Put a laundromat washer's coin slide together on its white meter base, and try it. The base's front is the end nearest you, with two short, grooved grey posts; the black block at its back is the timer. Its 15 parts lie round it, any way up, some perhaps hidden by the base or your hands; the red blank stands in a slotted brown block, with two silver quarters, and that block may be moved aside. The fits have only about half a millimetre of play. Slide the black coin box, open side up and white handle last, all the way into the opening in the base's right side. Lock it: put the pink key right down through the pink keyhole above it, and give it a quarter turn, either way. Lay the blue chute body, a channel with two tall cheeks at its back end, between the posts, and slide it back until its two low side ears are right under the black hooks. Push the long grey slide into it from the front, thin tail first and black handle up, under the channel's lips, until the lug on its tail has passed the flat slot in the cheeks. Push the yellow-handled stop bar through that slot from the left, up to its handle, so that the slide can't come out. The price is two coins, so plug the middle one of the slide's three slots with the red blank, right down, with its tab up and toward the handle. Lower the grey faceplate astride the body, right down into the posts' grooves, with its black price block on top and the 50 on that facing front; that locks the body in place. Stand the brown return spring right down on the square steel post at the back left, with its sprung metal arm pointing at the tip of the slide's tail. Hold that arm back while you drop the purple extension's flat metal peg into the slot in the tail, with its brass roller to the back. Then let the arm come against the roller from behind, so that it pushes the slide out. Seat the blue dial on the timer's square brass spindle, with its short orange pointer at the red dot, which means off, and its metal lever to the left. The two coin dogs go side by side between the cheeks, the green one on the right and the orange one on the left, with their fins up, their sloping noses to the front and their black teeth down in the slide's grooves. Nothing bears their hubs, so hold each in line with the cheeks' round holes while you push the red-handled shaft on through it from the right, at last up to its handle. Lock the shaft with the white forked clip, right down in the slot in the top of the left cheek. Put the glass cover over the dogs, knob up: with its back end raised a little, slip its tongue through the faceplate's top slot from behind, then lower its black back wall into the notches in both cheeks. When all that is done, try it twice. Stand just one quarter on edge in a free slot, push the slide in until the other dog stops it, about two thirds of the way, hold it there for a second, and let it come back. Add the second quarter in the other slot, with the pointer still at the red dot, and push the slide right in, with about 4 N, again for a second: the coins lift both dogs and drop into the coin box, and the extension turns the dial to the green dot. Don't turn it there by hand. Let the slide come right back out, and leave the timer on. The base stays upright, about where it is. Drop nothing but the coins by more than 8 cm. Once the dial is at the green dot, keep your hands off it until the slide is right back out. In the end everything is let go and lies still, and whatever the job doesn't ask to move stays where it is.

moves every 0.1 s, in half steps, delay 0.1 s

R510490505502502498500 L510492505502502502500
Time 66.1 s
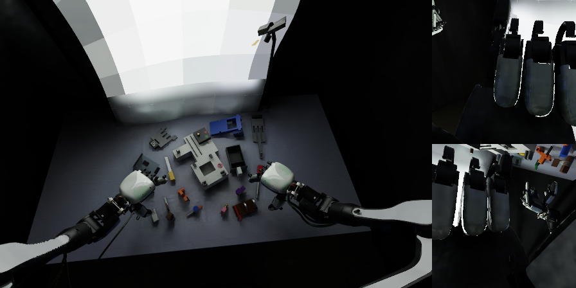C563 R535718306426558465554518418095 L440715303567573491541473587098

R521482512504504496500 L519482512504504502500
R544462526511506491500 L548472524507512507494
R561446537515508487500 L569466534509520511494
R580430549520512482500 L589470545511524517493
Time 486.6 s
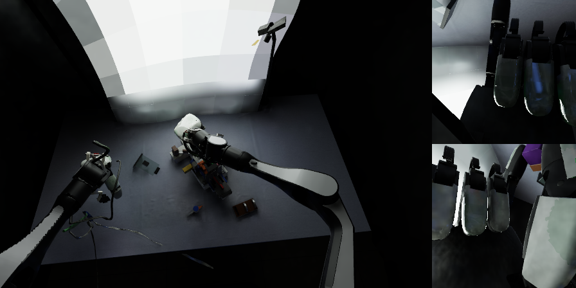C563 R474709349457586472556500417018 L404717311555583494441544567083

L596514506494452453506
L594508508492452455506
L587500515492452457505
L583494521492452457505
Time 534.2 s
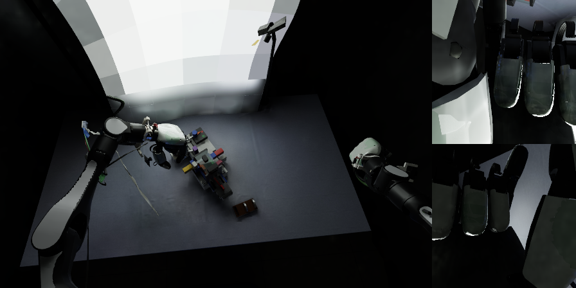C563 R626693314511595472506471404028 L454697324532562429580522556023

R398522564510464545500 L384494442486498523500
R392518549504462543495 L386494442486500521500
R388514541503460542495 L385494440486500521500
R385510527499456540495 L384494442484498523500
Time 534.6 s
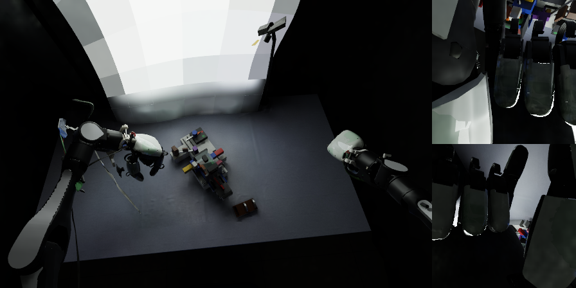C563 R605697325486596477536484408027 L433696312523559422575540552023

R382508514497454540500 L384494442484496523500
R382510498493452538500 L386494442486496521500
R381512486491450535500 L387494440486496521500
R382518474488446529500 L429496462491498513500
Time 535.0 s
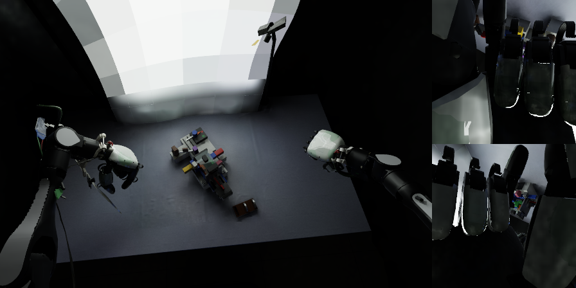C563 R580699325469588464569495427023 L409694300514552416566558548023

R383522464486444527500 L473500486
R385530460488440521500
R387536455487438515500 L506500502
R392544449489434509500
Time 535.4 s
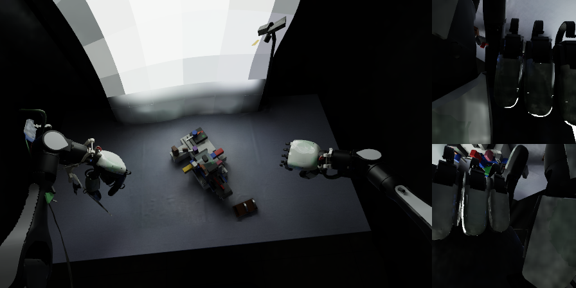C563 R562703318474581447589499455023 L404694297514551415564561547023

R390546449491430507500
R396556447492428505500
R400562450494428503500
R406576446496430500500
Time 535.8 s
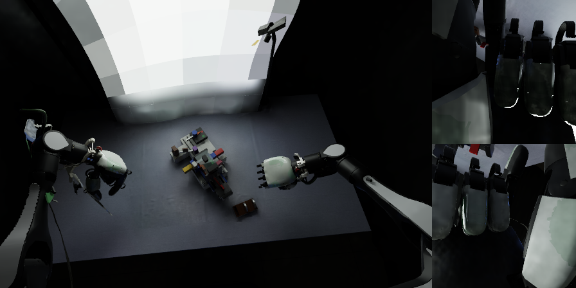C563 R542714306504576436600500505023 L405694297514551415564560547023

R412584445496430498500
R441554461496456500500
R467522483496482502500
R492504499
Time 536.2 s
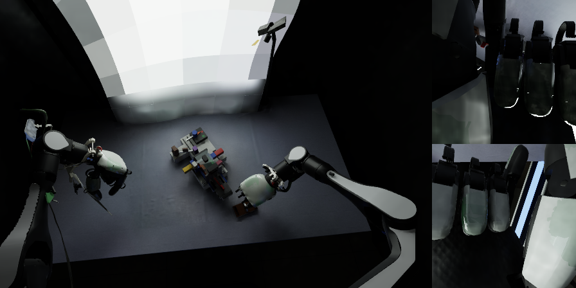C563 R532725299524575439593499536023 L405694297514551415565560547023

R501502506
R502500504
hold
hold
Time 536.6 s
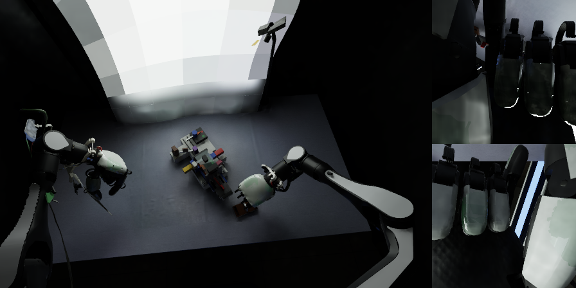C563 R531725299524575439593499536023 L405694297514551415565560547023

hold
R500512502
R498524502
R500540498500502498500
R500550496
R502546496
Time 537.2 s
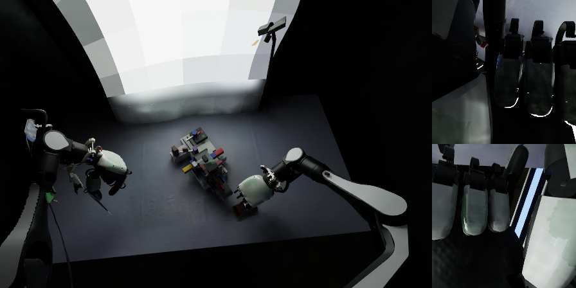C563 R531729299524576440593500536023 L405694297514551415565560547023

R500538496
R500520496498500500478
R500508498498500500478
R500502500500502500488
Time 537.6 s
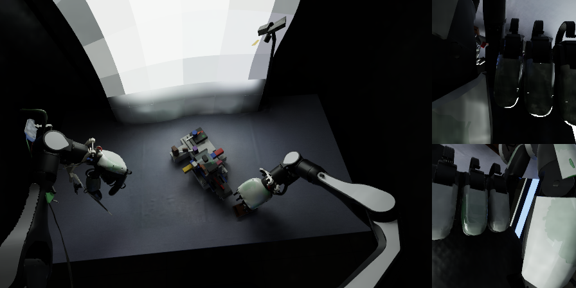C563 R531735299524576439593499536004 L405694297514551415565560547024

hold
hold
hold
R500498500
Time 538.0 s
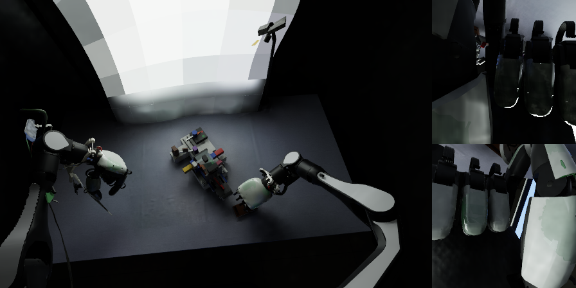C563 R531735299524575439594499535004 L405694297514551415565560547024

R500494502
R500482500
R500472500
R500452500
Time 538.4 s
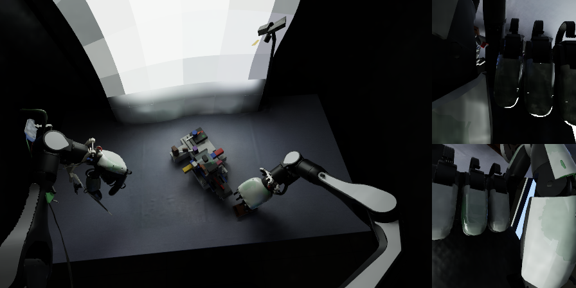C563 R531734299524575439594499535004 L405694297514551415565560547024

R500438500
R498454502
R498478502
R500494500
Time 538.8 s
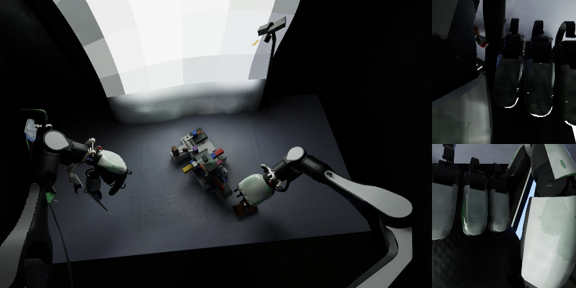C563 R531725300523576439594499535004 L405694297514551415565560547024

hold
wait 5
R498488500500498502499
R494476501502498502499
R479448508506496504499
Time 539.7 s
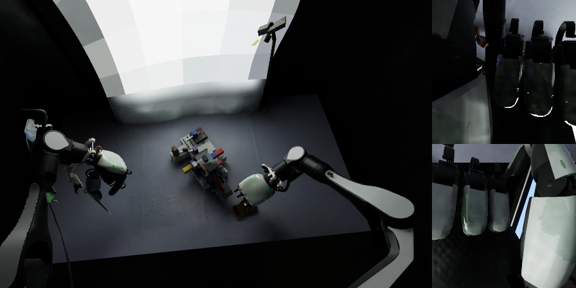C563 R531724299524576439594499535004 L405694297514551415565560547024

R467426513508494505499
R440412521513490511499
R421410528519486514499
R417432531519486514499
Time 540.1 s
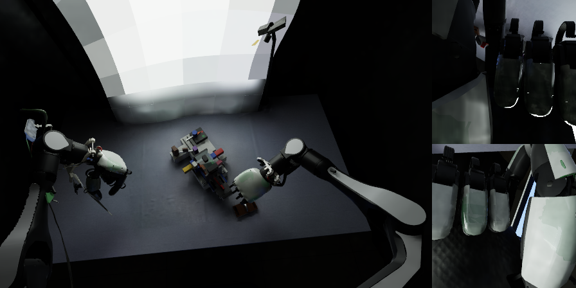C563 R523710303524580445592499540004 L405694297514551415565560547024

R417454531519486514499
R423472532517486511499
R425496530517486509499
R425514530517488509499
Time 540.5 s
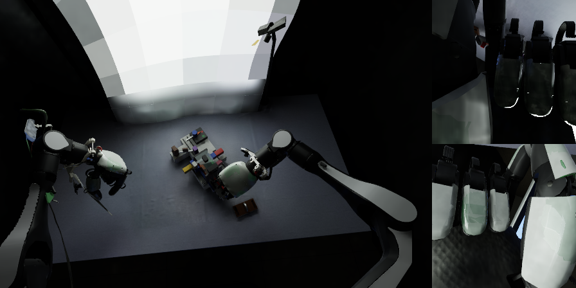C563 R509703308522588458588501548004 L405694297514551415565560547024

R430524522513488507499
R443540515510490505499
R453548512508492503499
R463548507504494502499
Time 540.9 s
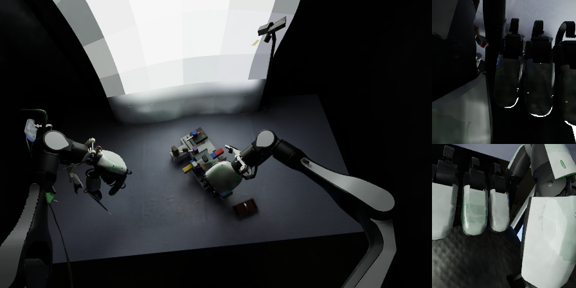C563 R498709312521592468584500554004 L405694297514551415565560547024

R471538506504496502499
R482534504
R488528503
R492526503
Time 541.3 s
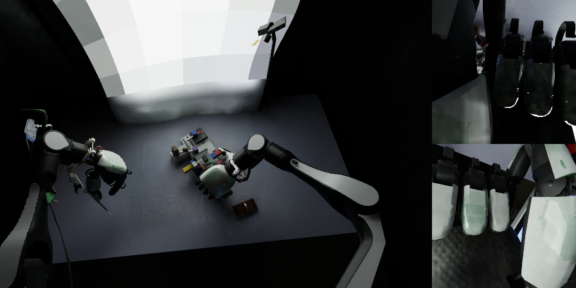C563 R495715313520593470583500556004 L405694297514551415565560547024

R492520501
R492518501502498500499
R492516501
R494518501
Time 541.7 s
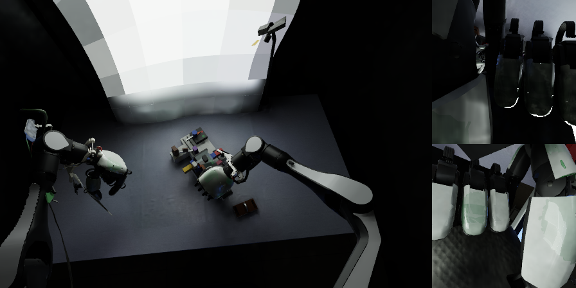C563 R494719313521593471582500557004 L405694297514551415565560547024

R494518503
R496510502
R496504502
hold
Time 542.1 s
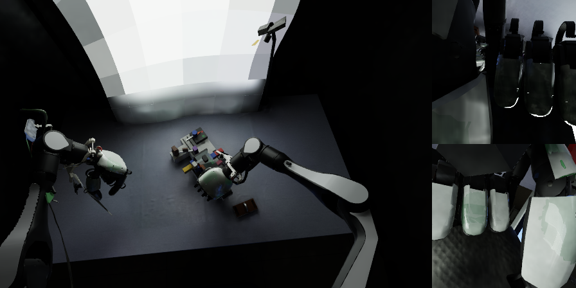C563 R493721313521593471582499557004 L405694297514551415565560547024

hold
hold
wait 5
R500504502
R500506504500502502499
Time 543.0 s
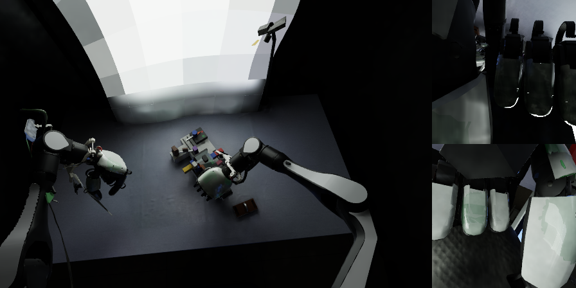C563 R493721314520594471582500557004 L405694297514551415565560547024

R500506502
hold
hold
hold
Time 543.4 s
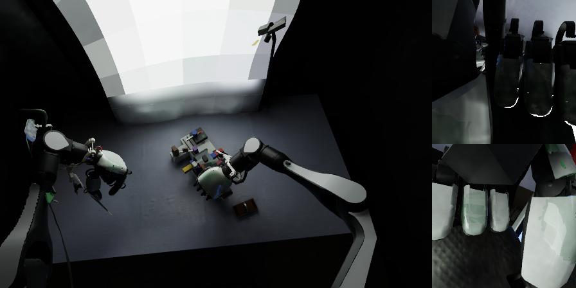C563 R492721314519594470583501556004 L405694297514551415565560547024

R502504500
R504506498502500496499
R504506500
R504506502
R504508502
R504512502
R504514502
R504516500
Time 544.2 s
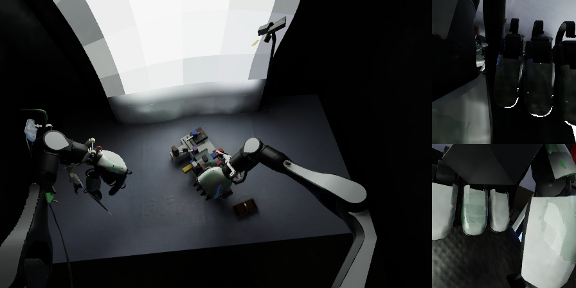C563 R492721314519594470583501556004 L405694297514551415565560547024

R504520500
R504522500
R504522498
R506522499
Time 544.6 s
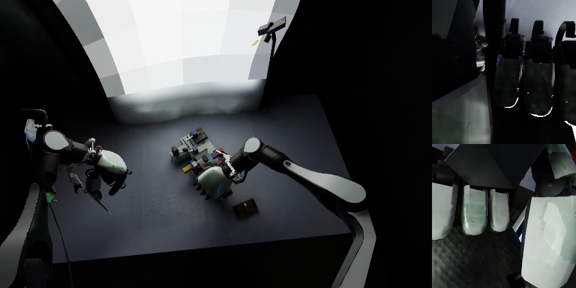C563 R492721314518594470583502555004 L405694297514551415565560547024

R506522499
R506522499
R506522499
R506522499
R506522499
R506522499
R506522499
R506522499
R506522499
R506522499
R506522499
R508508499
R508496499502498496500
R508496503504498498500
R508494505504500500500
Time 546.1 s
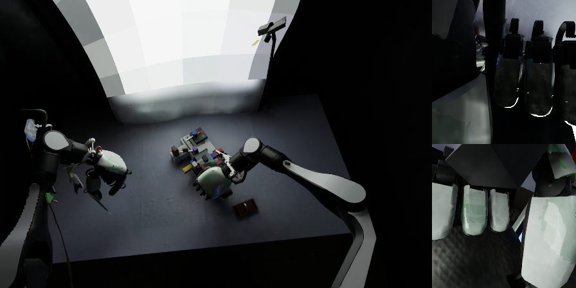C563 R492721314518594471583501556004 L405694297514551415565560547024

R506496502
R504498500
R502504498
R502508496500500498500
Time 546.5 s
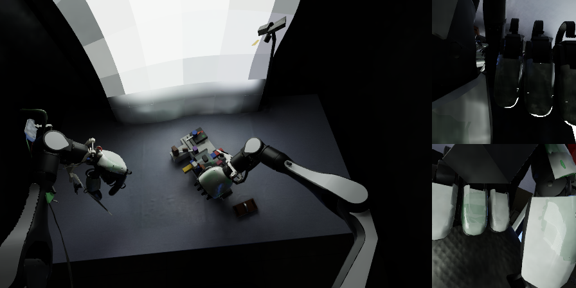C563 R493722315518594472583500556004 L405694297514551415565560547024

R500506498
R498504500
hold
hold
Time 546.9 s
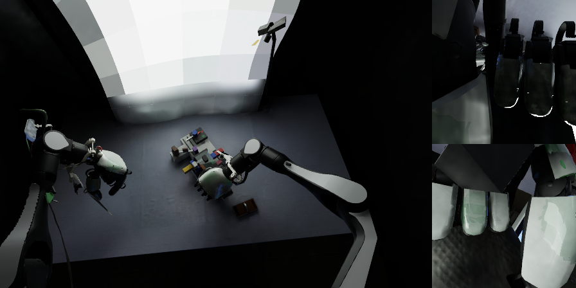C563 R493723315520594473583499556004 L405694297514551415565560547024

R500498498
R504498500
R504500500
R506500500
R506500500
R506500502
R502500500
R500500500
R498500500
hold
R498504500
R498506500
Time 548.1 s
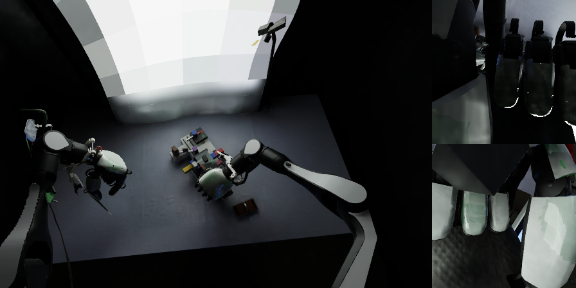C563 R493723314520594472583499556004 L405694297514551415565560547024

R498506500
hold
hold
hold
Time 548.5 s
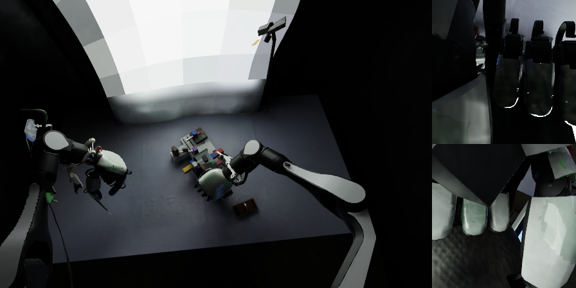C563 R493724314520594472583499556004 L405694297514551415565560547024

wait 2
R500500500500500500516
R500502500500500500516
R500496500500500500510
R502492500500500500507
R504480498500500500505
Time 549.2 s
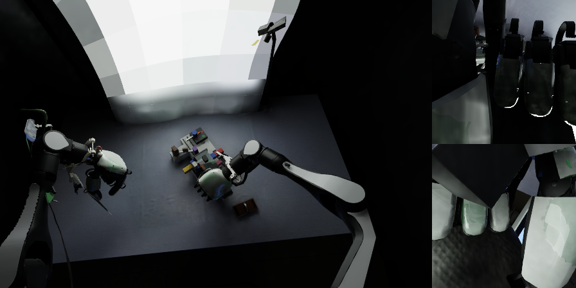C563 R493724314519594472583499556009 L405694297514551415565560547024

R508472495500500500505
R511452487
R516436481
R513452491
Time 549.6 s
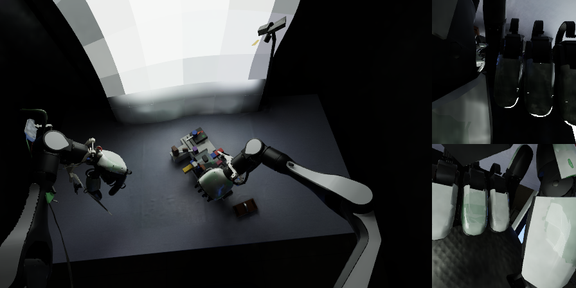C563 R494719312520594471583499556010 L405694297514551415565560547024

R508476501
R506496502
hold
hold
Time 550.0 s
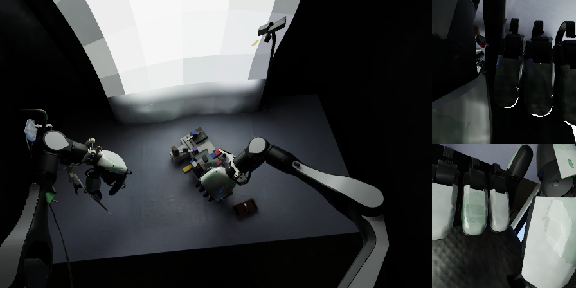C563 R495714311519594472583500556010 L405694297514551415565560547024

hold
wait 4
R507494493498500500500
R515490483496498498500
R535480465491498493500
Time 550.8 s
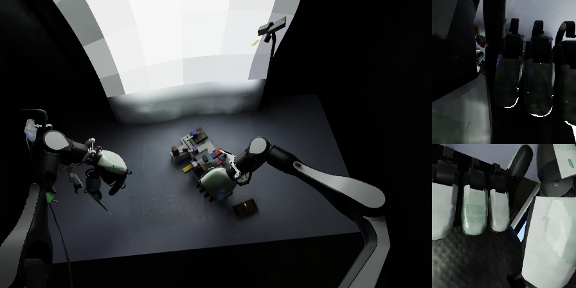C563 R496714310520594471583500556010 L405694297514551415565560547024

R550472448485496491500
R562468435483496491500
R570468430485496489500
R557494441497504492496
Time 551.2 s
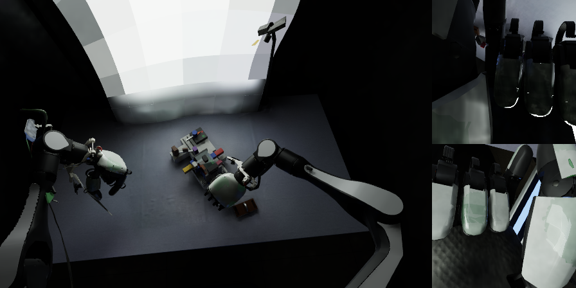C563 R507708298528588461582500558010 L405694297514551415565560547024

R540520455508512495500
R519554488528520498500
R505574514542524501500
R506586529550528498500
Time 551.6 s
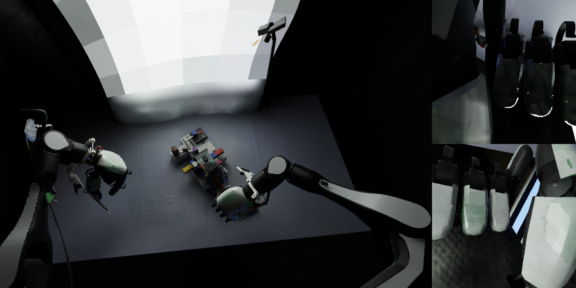C563 R510716296524594476587491548009 L405694297514551415565560547024

R513588531555528495500
R513558511531518495500
R511528493504508496500
R499508492
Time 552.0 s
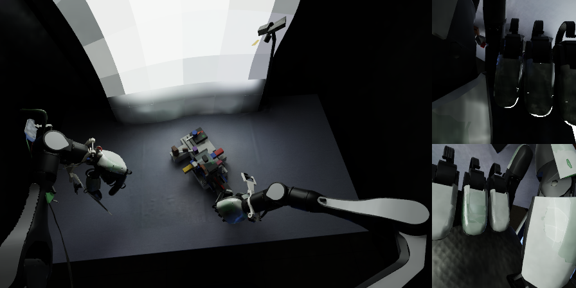C563 R512727301524597496592479534009 L405694297514551415565560547024

R498502496
hold
hold
R496498506
R495498512500502500500
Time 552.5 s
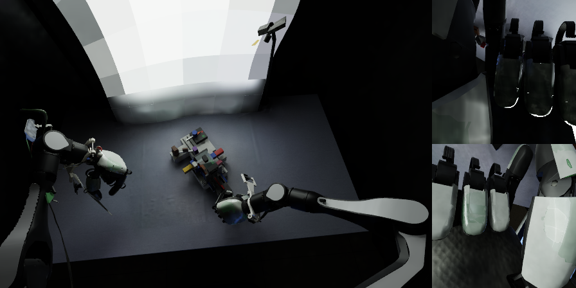C563 R511727300524597495592479534009 L405694297514551415565560547024

R491498517
R490498521
R486498525
R484498527
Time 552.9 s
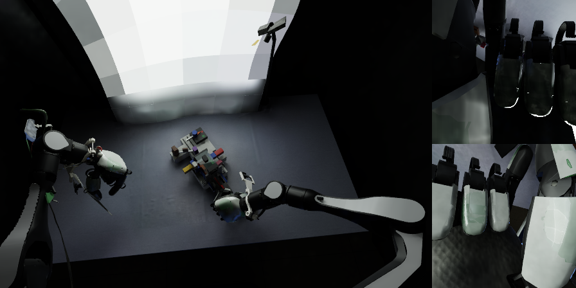C563 R510727303524597494592480533009 L405694297514551415565560547024

R479498534
R476498542
R476496544
R478496542
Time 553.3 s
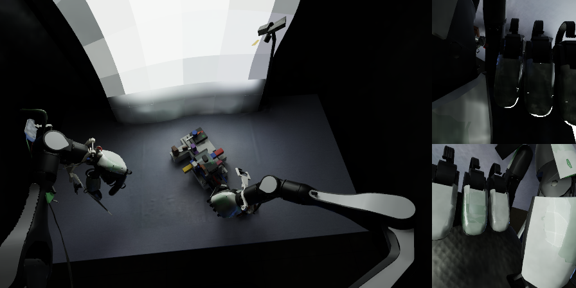C563 R507727306524597493592480534009 L405694297514551415565560547024

R483496535
R487496531
R490494529
R490494529
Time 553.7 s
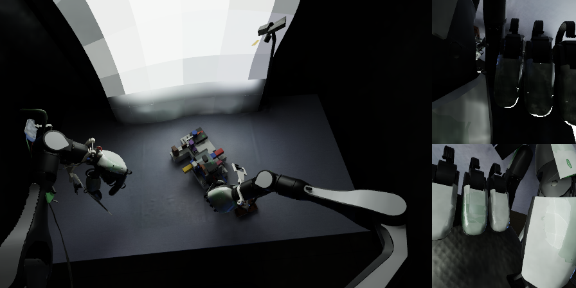C563 R504727310524597493592480534009 L405694297514551415565560547024

R490494527
R492494527
R492494529
R494494530
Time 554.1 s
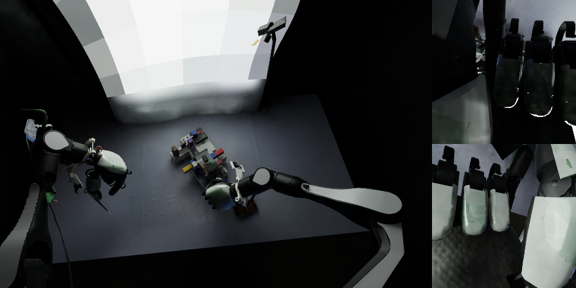C563 R502727312524597493592480535009 L405694297514551415565560547024

R496494526
R498494520
R499494518
R501494516
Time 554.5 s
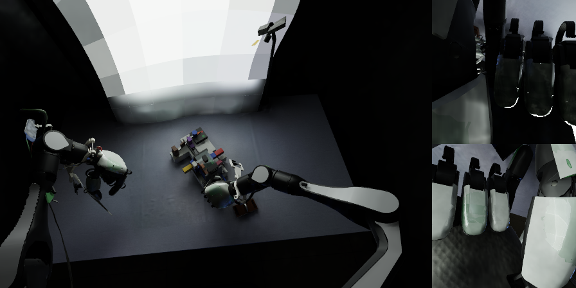C563 R502727313524597493592480535009 L405694297514551415565560547024

R501494516
R501494516
R501494514
R499496512
R499496512
R499496510
R499496510
R499496510
R499496508
R499496508
R499498508
R500498506
R500498506
R500498506
R499498508
R500498506
R500498506
R500498506
R500498506
R500498506
